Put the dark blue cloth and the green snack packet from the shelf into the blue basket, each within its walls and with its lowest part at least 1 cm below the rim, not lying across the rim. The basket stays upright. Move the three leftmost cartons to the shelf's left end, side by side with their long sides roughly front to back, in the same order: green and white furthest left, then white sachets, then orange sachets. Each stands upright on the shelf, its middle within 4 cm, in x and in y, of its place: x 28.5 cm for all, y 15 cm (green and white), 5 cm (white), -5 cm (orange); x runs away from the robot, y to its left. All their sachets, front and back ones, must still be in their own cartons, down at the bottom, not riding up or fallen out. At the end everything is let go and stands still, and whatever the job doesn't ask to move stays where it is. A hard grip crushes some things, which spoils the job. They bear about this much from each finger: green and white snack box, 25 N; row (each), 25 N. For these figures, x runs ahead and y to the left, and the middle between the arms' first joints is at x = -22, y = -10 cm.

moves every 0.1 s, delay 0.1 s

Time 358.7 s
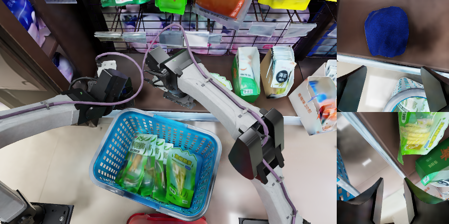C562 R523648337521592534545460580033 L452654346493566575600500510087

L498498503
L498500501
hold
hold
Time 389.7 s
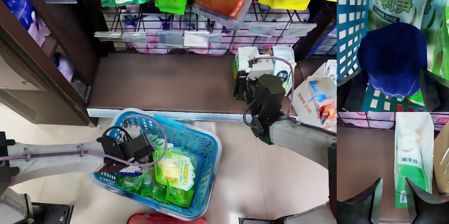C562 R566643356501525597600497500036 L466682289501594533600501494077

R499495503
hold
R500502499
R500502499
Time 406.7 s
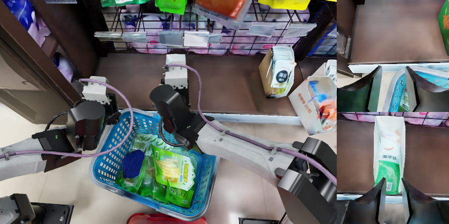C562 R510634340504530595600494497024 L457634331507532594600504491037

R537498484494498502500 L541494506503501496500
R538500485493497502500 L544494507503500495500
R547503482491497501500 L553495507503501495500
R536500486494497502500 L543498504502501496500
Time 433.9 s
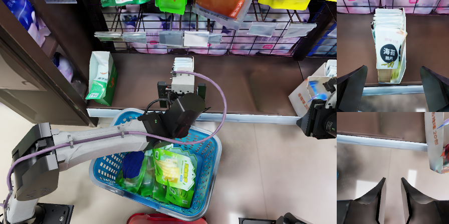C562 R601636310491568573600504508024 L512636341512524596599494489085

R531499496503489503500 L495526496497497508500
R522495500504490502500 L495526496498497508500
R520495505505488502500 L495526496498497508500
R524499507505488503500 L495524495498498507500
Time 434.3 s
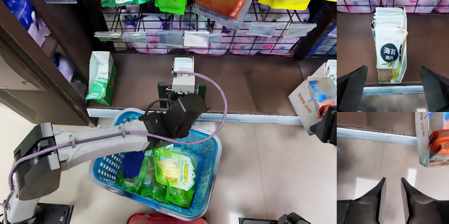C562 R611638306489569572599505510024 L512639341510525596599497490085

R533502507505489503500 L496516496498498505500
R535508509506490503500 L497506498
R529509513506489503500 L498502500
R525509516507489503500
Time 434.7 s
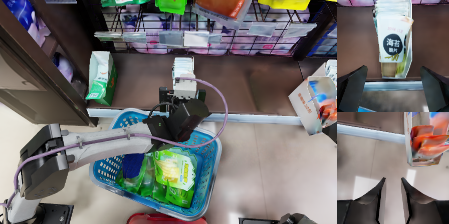C562 R624642306486569571599506513024 L511643340508527596600501492085

R518505515507490502500
R512505515507492502500
R509505516507493502500 L501498500
R509506518507494502500
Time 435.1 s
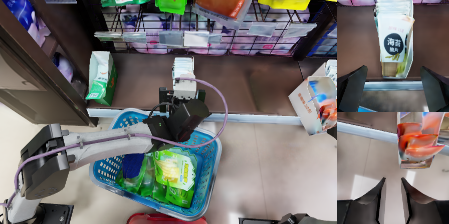C562 R628646307482569571598508517024 L511643340508527596600501492085

R512504518507494501500
R512501519508495500500
R512498518508495500500
R510499518508496500500
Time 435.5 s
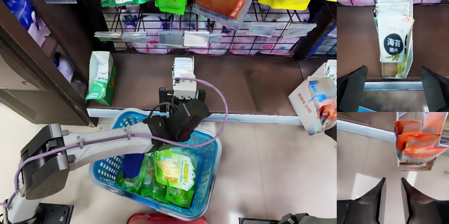C562 R629649308480569570598509519024 L511643340508527596600501492085

R509501518508496501500
R508502518508496501500
R507502517508496501500
R505500516507496501500
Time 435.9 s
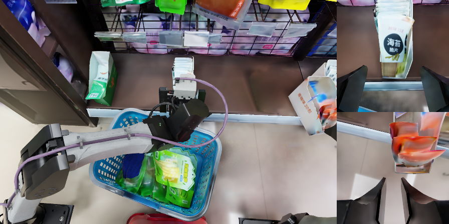C562 R631651309481568570598508519024 L511643340508527596600501492085

R504498515507496501500
R503498514507496502500
R503498513506496502500
R503498513506496502500
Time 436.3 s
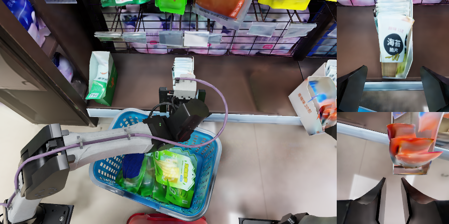C562 R631651310480568571598508520024 L511643340508527596600501492085

R502497511506497501500
R502495509505498500500
R501495505504498500500
R501497503
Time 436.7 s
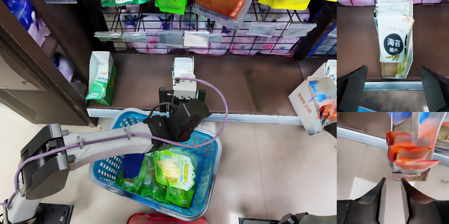C562 R632651313478564573597508522024 L511643340508527596600501492085

hold
hold
R500502498
R500501498
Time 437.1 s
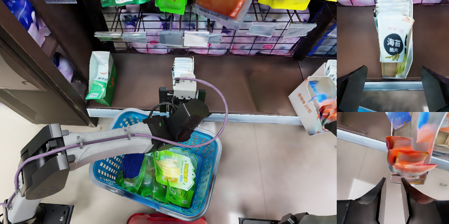C562 R632650313477563574597507523024 L511643340508527596600501492085

R500501498
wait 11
R498504498499502500500 L501502506
R497506498 L503505512
R494511497499504500500 L504510522500499500500
R492516497499505500500 L504519530499498501500
R493517502499505500500 L501527534499499503500
R498511508501505498500 L496530537498499504500
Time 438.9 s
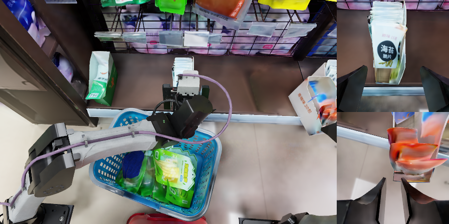C562 R630655311477564573597511521024 L515643345507525597600497493085

R499508515502503497500 L495527537498501504500
R497510515501502498500 L499522534499502503500
R497511511 L500517526499502502500
R497513509 L501516522
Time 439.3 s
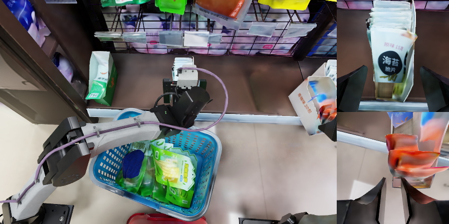C562 R630656315479563575598508520024 L513648354505526596600500495085

R497513508 L501515520
R496513508 L501515520500502502500
R496512507 L499516520
R496512506 L498515518
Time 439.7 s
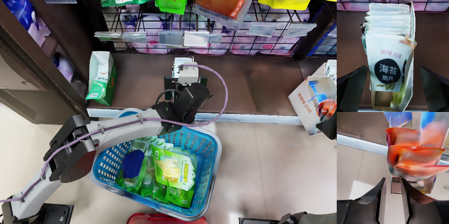C562 R630657317480563575598508520024 L515650358505526596600500495085

R496511505 L498514517
R496512505 L498513517
R496512505 L498513518
R495511504 L498514516
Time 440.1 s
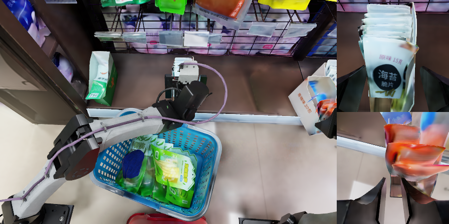C562 R631658318480563575598507520024 L515651360505526596600500495085

R495510503 L497513514
R495509502 L497512511
R496509502 L498511509
R496509502 L498510509
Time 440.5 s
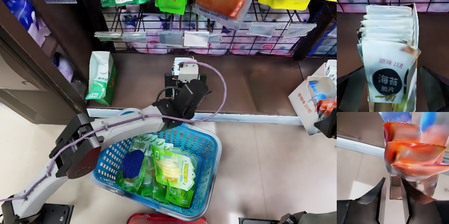C562 R631659318480563575598507520024 L515652361505526596600500495085

R495508502 L498510509
R496507501 L498509508
R499504501 L498505506
L501500503
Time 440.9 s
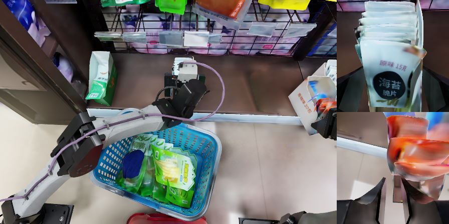C562 R629661319480564574598508519024 L513655363505527596600502494085

L502498500
L502498499
hold
hold
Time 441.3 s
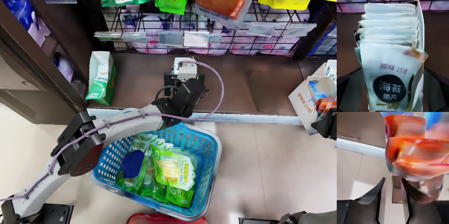C562 R630661319481564575598508518024 L514654364506526596600501494085

hold
R499500499500500500495 L501500499499500500495
R499500499500500500495 L500500499499500500495
R499499500500500500490 L500500499499500500490
R500499500500500500490 L499503498499500500490
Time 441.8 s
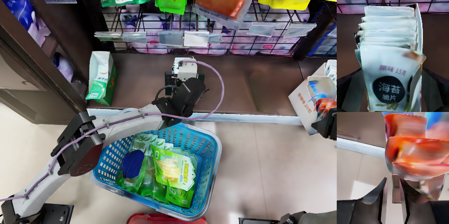C562 R629661319481564574598508518017 L514654364506526596600501494078

R500498500500500500492 L499503498499500500490
R500498500500500500494 L499503498499501501495
L499503498
L499503498
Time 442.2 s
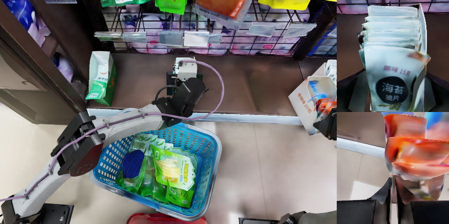C562 R629661319481564574598508518002 L514654364506526596600501494070

L499503498
L499503498
L499503498
R500499500500500500496 L500500499500500500495
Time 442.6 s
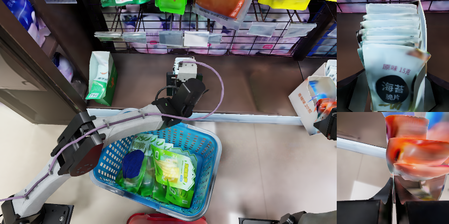C562 R629661319481564574598508518002 L514655364506527596600502493069

L500497500500500499495
L500496501500499499490
L500496501500499499495
L500496500500500499495
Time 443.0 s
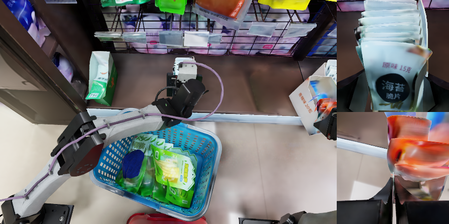C562 R629661319481564575598508518002 L514655364507527596600502493068

R500498500500500500505 L499495500500499499495
R500498500 L499494500500499499505
R498493499 L496488498
R496489499 L492482497
R493482498 L490479496
R491475498 L489475496
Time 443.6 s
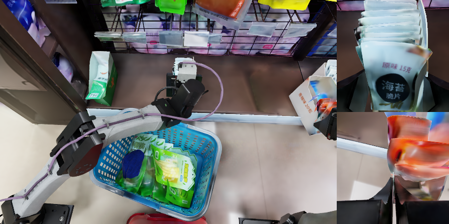C562 R629661318481565574598509518002 L513655363507529596600503492068

R492474500 L492475499
R495474502503500498500 L494475501503499498500
R498479504503500498500 L496475502503499497500
R500482505503500498500 L497475502504499497500
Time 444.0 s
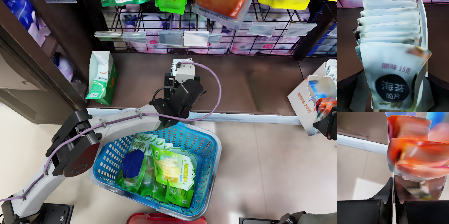C562 R626658317481566573598510517002 L512656361507530595600504491068

R502484505504500498500 L497474503504498497500
R503484505504499498500 L497474504504498497500
R503484506504499497500 L498475504504498496500
R503484506505499497500 L499476504504498496500
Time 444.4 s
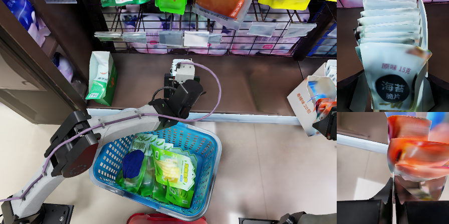C562 R625658317480567572598511517002 L511655361507530595600504491068

R504484506505499497500 L499479504504498497500
R503488505504499498500 L499486504503498498500
R502493504 L498493504502498499500
R500498502 L499497504
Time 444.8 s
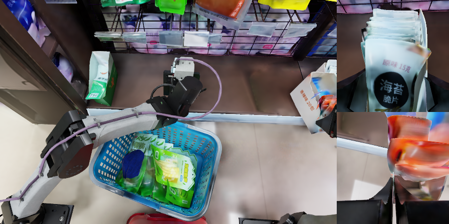C562 R627654318482565574598507517002 L511650361507529596600502492067

L499497503
L500497503
L502497502
L502498502
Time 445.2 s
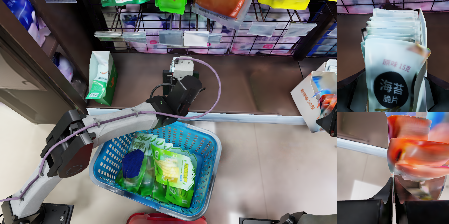C562 R626654318482564574598508518002 L510650362506528596600503493067

L503498501
L503498501
L502500501
L501502500
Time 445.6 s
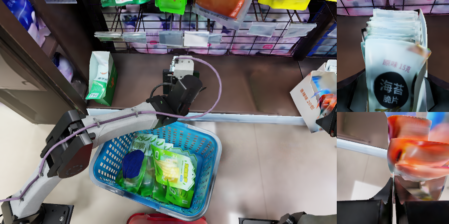C562 R626653318481564575598508518002 L511648362506527596600501493067

L500504500
L500505499
L500505499
L500505499
L500505499
L500505500
L500505499
L500504499
R494501502 L492505501
R488501504 L484504503
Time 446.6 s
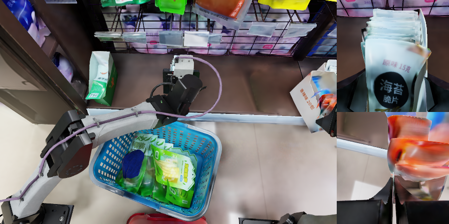C562 R626653318481564575598508518002 L511648362506527596600501493067

R478502506500501500500 L470505505
R468503507 L459498508
R468503505499504500500 L456491510
R471502506499506499500 L456490511
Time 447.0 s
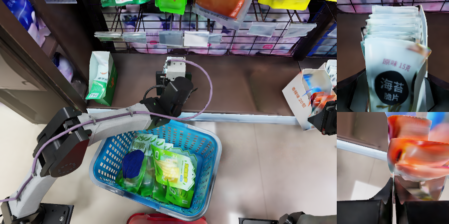C562 R616654321477563574597509522002 L500652364503527596600503496067

R474502507499507498500 L459490509500502498500
R474504507499507498500 L463490506500503498500
R484504505499507498500 L477489503501504497500
R484503505499508498500 L476489503501505497500
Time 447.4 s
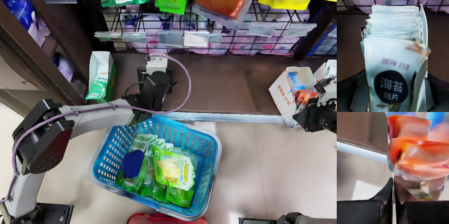C562 R606654324477563574597509523002 L485652368500528596600504499067

R482503506499509498500 L473489503501505497500
R474503507500508498500 L467488504501505497500
R469502509500508498500 L461488505501504498500
R469502510500509498500 L460488505501504498500
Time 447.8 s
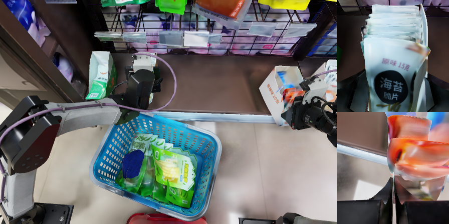C562 R596655326478565573597509522002 L473652370499528596600503500067

R477501510501509498500 L471489502501505498500
R477501510501510498500 L480491500502505497500
R476501511501511497500 L486493498502506497500
R478501510501510497500 L491494497502506497500
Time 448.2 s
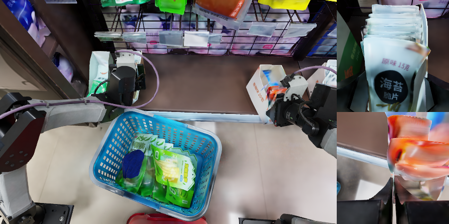C562 R584655329478566572597509521002 L462652372498528596600503501067

R476501511502510497500 L493497497501506497500
R477502512502511497500 L494501498501505498500
R480503511502511497500 L496503497501505498500
R478504513502511498500 L498503496500505499500
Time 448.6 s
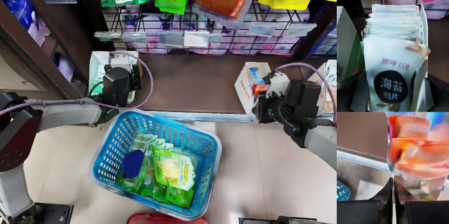C562 R571654331478565573597508521002 L459653372500527596600502500067

R478505515501512498500 L499504495499505499500
R481506515501511498500 L500505495499505499500
R477502519502511498500 L500505495498504499500
R476496524504511498500 L501505495498504500500
